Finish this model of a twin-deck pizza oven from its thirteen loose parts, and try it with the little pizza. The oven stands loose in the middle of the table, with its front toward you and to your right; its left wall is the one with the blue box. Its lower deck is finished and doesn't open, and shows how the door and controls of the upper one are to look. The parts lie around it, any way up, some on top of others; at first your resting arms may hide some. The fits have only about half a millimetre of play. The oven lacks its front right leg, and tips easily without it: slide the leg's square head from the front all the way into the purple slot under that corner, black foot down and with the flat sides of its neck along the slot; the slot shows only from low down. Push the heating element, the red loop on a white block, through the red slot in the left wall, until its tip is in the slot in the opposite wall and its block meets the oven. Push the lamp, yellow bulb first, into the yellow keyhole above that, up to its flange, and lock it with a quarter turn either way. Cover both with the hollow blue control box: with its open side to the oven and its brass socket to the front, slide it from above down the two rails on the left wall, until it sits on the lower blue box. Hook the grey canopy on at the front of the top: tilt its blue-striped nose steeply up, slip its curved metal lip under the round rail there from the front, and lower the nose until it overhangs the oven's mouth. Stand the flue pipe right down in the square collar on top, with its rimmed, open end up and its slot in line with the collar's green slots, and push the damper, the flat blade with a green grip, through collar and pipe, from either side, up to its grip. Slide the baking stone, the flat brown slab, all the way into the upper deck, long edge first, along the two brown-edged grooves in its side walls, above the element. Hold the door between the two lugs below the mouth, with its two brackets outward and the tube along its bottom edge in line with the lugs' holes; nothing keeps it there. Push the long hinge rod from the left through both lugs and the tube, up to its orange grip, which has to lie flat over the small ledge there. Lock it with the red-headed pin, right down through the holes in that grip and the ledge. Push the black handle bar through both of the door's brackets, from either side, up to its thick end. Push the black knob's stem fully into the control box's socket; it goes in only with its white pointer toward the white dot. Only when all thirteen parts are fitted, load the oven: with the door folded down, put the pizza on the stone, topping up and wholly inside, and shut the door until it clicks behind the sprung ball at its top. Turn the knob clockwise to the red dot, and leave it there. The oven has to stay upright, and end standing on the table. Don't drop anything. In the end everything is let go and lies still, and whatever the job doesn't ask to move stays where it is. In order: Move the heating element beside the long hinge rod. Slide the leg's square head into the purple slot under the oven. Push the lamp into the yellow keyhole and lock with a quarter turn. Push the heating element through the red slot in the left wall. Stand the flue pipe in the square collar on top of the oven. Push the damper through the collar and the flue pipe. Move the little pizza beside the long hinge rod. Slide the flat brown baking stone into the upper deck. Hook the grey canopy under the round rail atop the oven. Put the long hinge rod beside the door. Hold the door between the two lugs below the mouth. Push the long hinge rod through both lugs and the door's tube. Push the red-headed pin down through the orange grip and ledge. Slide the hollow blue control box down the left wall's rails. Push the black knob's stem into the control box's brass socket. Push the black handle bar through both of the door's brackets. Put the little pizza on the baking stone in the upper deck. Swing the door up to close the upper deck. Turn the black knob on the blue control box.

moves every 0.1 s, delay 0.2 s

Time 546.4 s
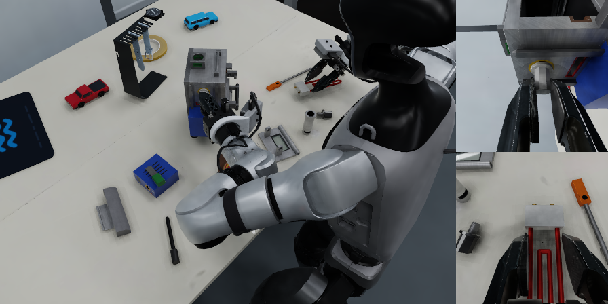C552 R555674438431566470463502593033e606624413 L491640399454506589502600494013e493629321

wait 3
L500500500
L501499499500500499490
L501500499500500499514
L501500500500500499512
L501499500500500499509
L501498500
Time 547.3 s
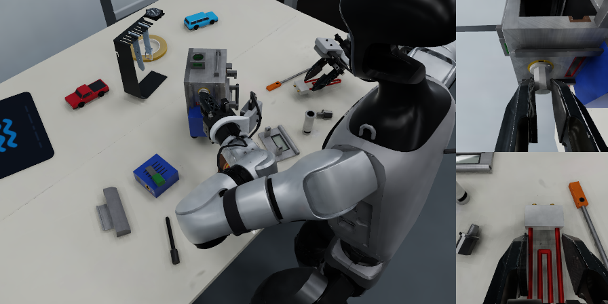C552 R555674438430565471463502593033e606624413 L491641399454507588502600494024e493629321

L502498500
L502498500
L502499498
L503499496
L505500491
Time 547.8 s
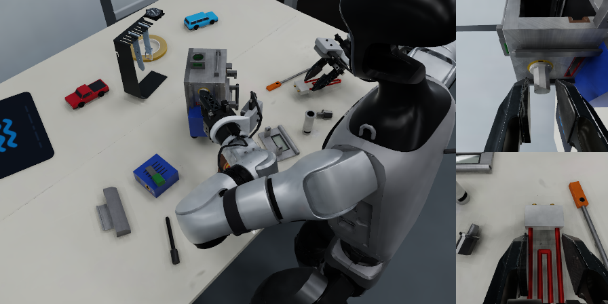C552 R555674438430565471463502593033e606624413 L491640399454507589503600494024e493629320

L506501487
L509500484
L510499482
L508500485501503496500
L505501489501504492500
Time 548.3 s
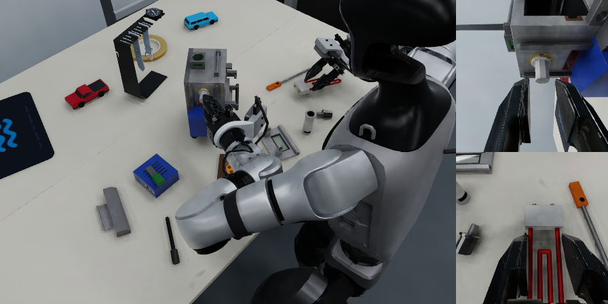C552 R555674438430565471463502593033e606624413 L494640393454507588503600494024e494629317

L506500495501507487500
L509501498501508484500
L511501500500509481500e505495477
L512500501501510479500e505495479
R493493496502495501490 L512497503502510479509
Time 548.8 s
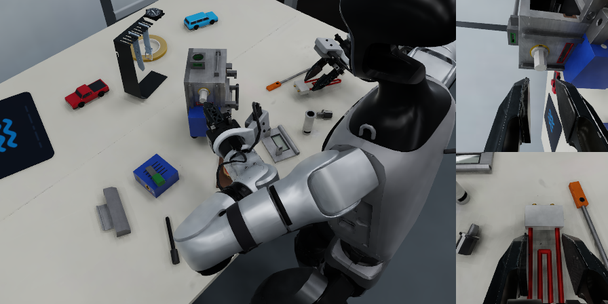C552 R555674438430565471463502593033e606624413 L495640389462514591520598494024e494626308

R486487492504490502490 L513496503502510479509
R479481485506486504490 L513499503501510479510
R478481479507484504490 L512500502500509479506
R476480475507483504490 L512500502500509479509
R475478474507482504490 L512500501500508480506
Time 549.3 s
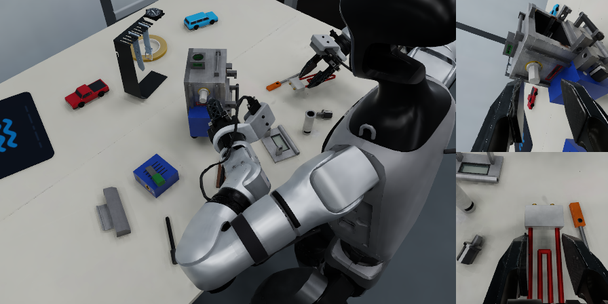C552 R549668434432564465451495587033e606622414 L499638390480520596547588492037e496623301

R481484481506487503490 L508500500500506485500
R482485480506487503490 L509500501499505485506
R480483478506486503490 L509501500499506484506
R482484481506487503490 L508502500499505486500
R482485480506487503490 L509501500500505485507
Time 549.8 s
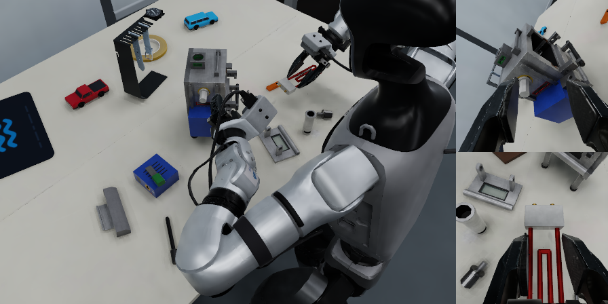C552 R540659425436564456434484573033e605619415 L503636391495522597565575487048e496621299

R480483478506485503490 L511501500499506484507
R483485481505487503490 L509501500499505486500
R483486479505487503490 L511500499500505485500
R481484477506485503490 L514501499500505483500
R482485480506487503490 L512501499499505485500
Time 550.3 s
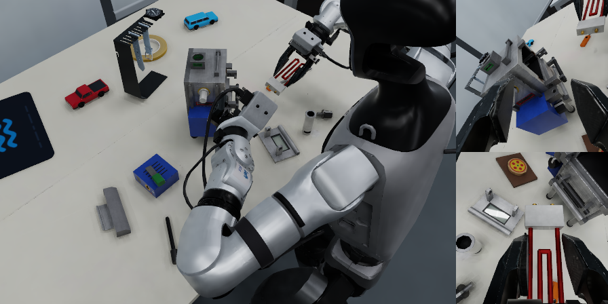C552 R532652417442564450422475558033e600618418 L507635391507521598576562481055e497621299

R485488482505488503490 L515500498499505486500
R486490483505489502490 L518500496499504486500
R484488482505488503490 L520500496500504486500
R489492487504492502490 L518499497500504489500
R491495490503493502490 L510501498500502493500
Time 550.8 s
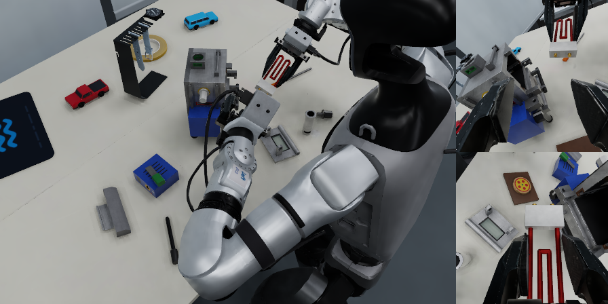C552 R525645408448565445415466539033e594618420 L514635390518518597585546475055e497622298

R491495491503493502490 L505502498499501496500
R491494492503493502490 L503503499499500497500
R492495494503494501490 L502503499499500497500
R493496494503495501490 L502503499
R493496494503495502490 L502503499
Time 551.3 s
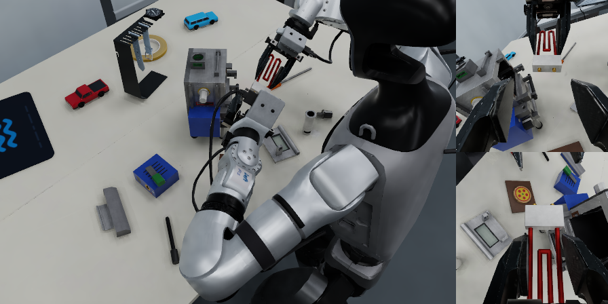C552 R522642405452566442412463530033e589619421 L516634390520516597586543474055e497622298

R493496495503495502490 L501502499
R493495495503495502490
R494496497502497502490e495495502
R497498498e497495501
R497499498
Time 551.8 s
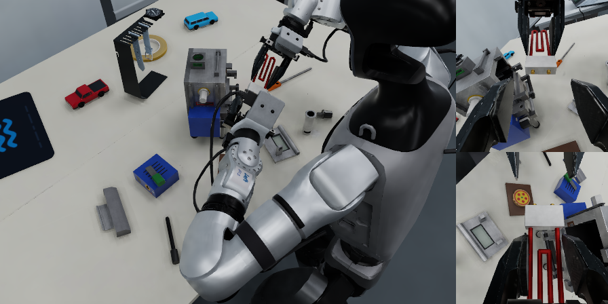C552 R520641403455568442411461524033e587618421 L516635390521517596587541474055e498623298

R497498498
R497497498
R497497498
R498498499
R498499499
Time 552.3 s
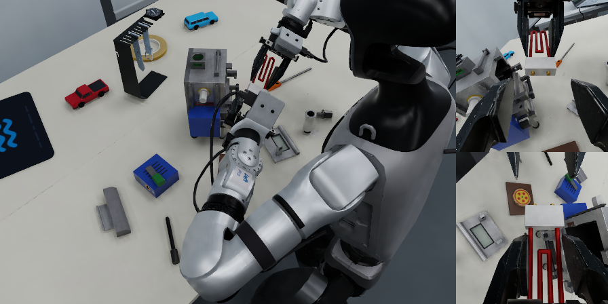C552 R519641403455568442411461523033e586618421 L516635390521517596587541474055e498623298

hold
hold
hold
hold
L501502508
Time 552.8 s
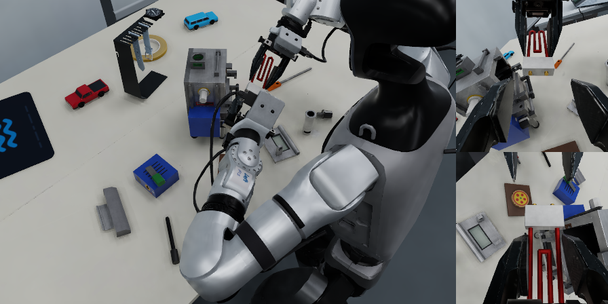C552 R519641402455567442411460523033e586618421 L516635390521517596587541474055e497623299

L501503514
L499505517
L497506514
L497505509
L498503508
L499502509
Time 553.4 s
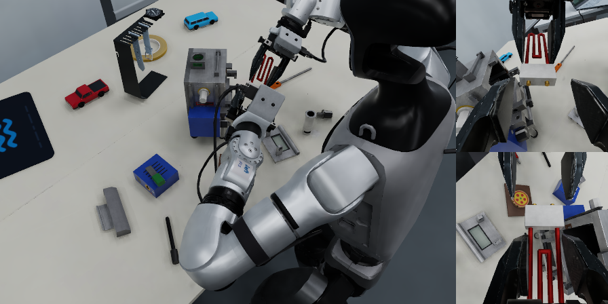C552 R519641402455567441411460523033e586618421 L517636395522517596588539473055e496627304

L499501510
L498501508
L498500507
L499500508
L498499507
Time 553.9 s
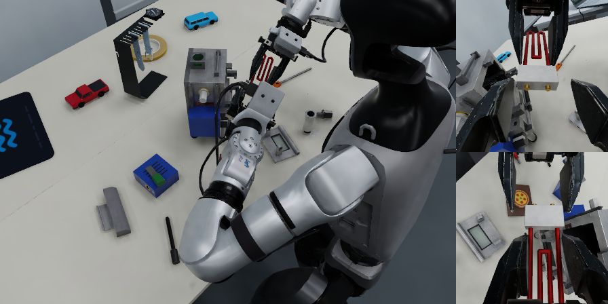C552 R519641402455567442411460523033e586618421 L517637398522517596588539473055e496629307

L498499504
L497498502
L498498502
L498497502
L498497502501500502460
L499498502500500502460
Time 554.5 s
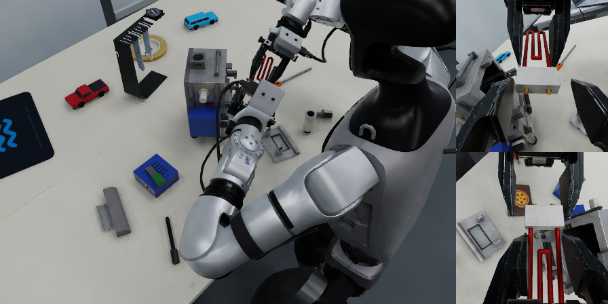C552 R519641402455567442411460523033e586618421 L517638399522517596588539473055e496630308

L500499501500501501460
L501499500500501501461
L501499500500501500461
L501499500500501500461
hold
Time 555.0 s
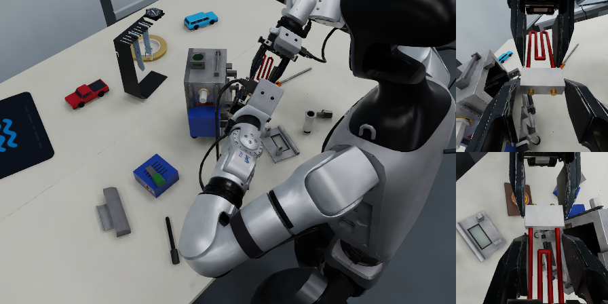C552 R519641403454567442411460523033e586618421 L517637400521518596588540474040e496630308

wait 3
R501499500500500500514
R501499500500500500510
R501499500500500500507
L498499501
L498499501
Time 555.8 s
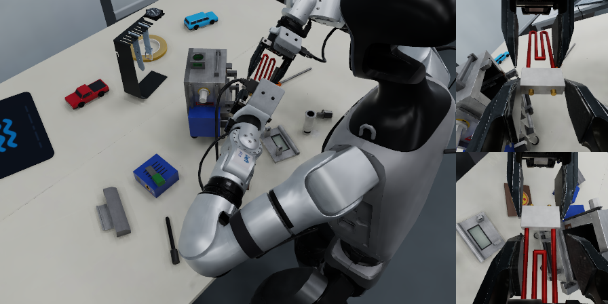C552 R519641402454567442411460523042e586618421 L517638400523519596587540471040e496630308

hold
R501499502
R502497503
R505493506
R507490508
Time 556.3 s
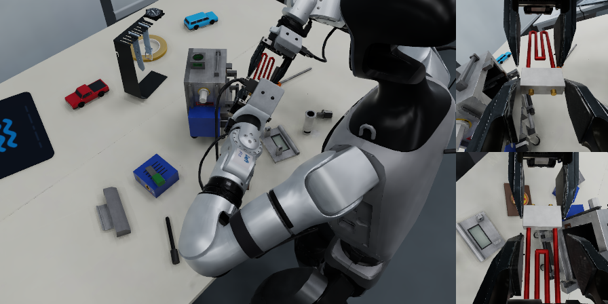C552 R519640403454567442411460523042e586617421 L517637400522518596587540472040e496630308

R510487511
R511485512
R520486506497501499500e518483498
R528489498494502498500e529480495
R534503492490504497500
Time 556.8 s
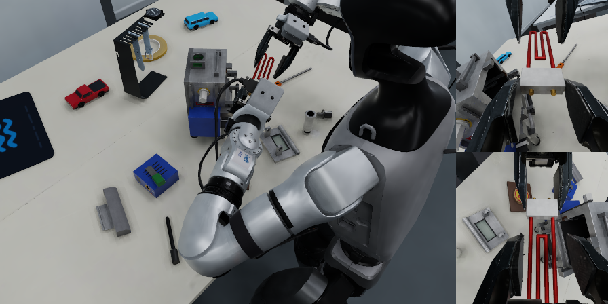C552 R524635408454568442412460524042e591614421 L517637400522518596587540472040e496630308

R533514489486504498500
R531517493485507499500 L503499486500499498490
R529517495486509501500 L505498472499499496490
R518510497491507501500 L507497475500500496490
R514509498492507502500 L504493474501501494490
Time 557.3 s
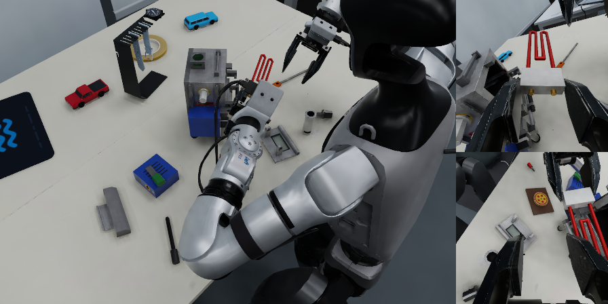C552 R540641406452560436413473541042e604607417 L516638395520520596588539474040e496627305

R514512500490509501500 L498495469500500492490
R516514501491509499500 L496497470499499492490
R514513502492510499500 L495494473500499491490
R515515502492512499500 L489497471499498489490
R515515502492512498500 L485500471498497490490
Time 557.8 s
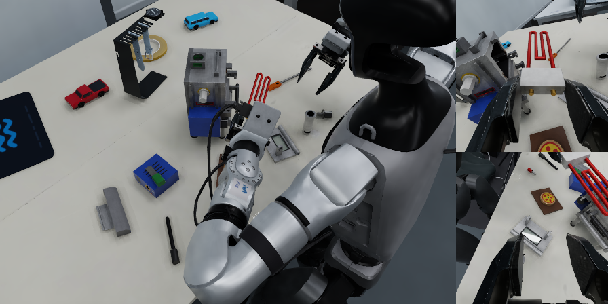C552 R546646405444552435419479554042e609604413 L515637383520519596592531475040e500616293

R514514503493512498500 L481500474499496489490
R513515503493512498500 L477502473499495489490
R514516503493512497500 L475506473498493489490
R513516503493513497500 L471510475496492489490
R514517503493514496500 L467513477495491489490
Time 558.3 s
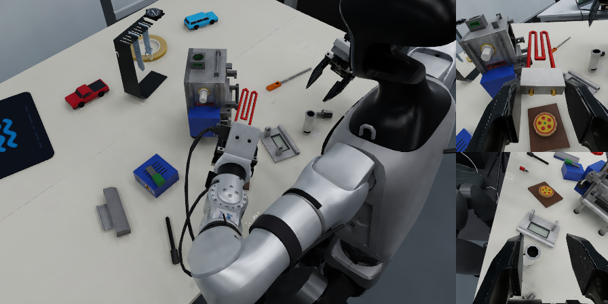C552 R552652406434546441429487569042e610602412 L506639370517520597597516480040e503604289

R513517503494513496500 L465516478494490489490
R513519503495515496500 L468518489494491491490
R513520503495515495500 L472518499494493493490
R512518501495513495500 L479516503495495494490
R508518499496511495500 L485512503496497497490
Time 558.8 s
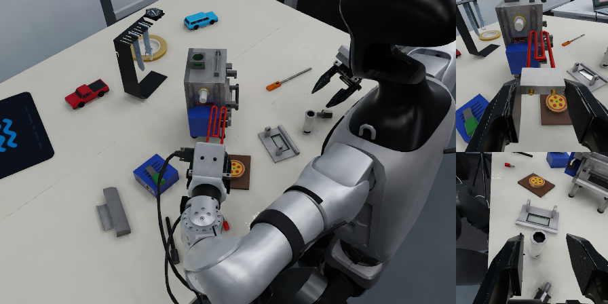C552 R555658408424545453445495584042e612603411 L493644365509522597599502490040e504604289

R505519497496511496500 L490509503496498498490
R505520495496509495500 L492507503497498499490
R506518494496508495500 L494507502497498499490
R506515494497505495500 L495506501
R507512494497503496500 L496504502
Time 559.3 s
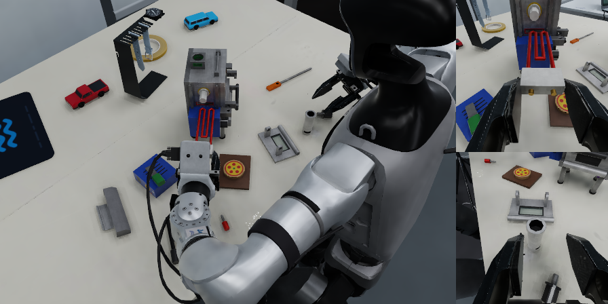C552 R555663409418545464459499591042e613605410 L489647368508524597600499493040e503608289

R508509495498501496500 L497503504
R507507495498500497500 L497503504
R508507495498500496500 L498503503
R508507495498500496500 L499503503
R507506494498499497500 L499502501
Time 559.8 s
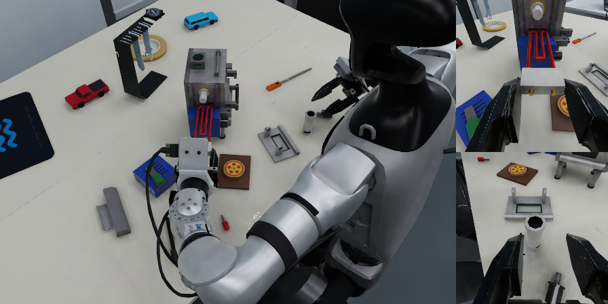C552 R555664408418545466462500592042e613606410 L488647370507524597600498493040e502610289

R505504496 L500502500
R504503498 L500502499
R503502499 L500502498
L500501498
L500501498
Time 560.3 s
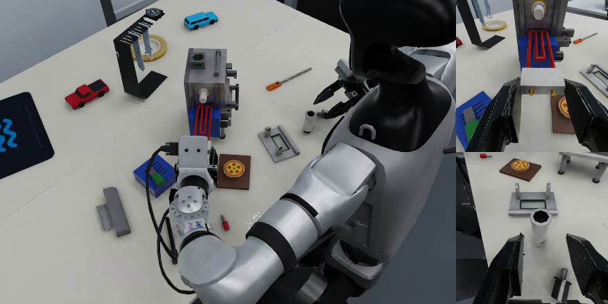C552 R556666407419547465462502592042e613606410 L488647371507525597600498494040e502611290

L500502499
L500502499
L500502499
hold
hold
